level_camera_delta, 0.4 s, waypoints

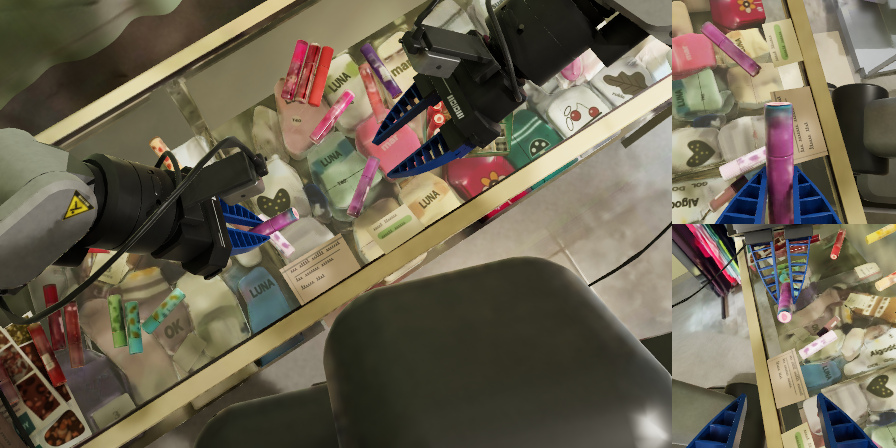R 62 759 224, -71 53 -47, -30 37 88, 45. L -94 824 148, 61 79 0, 32 -24 -92, 15. Camera 950, 0 98 19, 100 0 0

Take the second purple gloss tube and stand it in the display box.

R446488470482497522501 L554449514487478470485
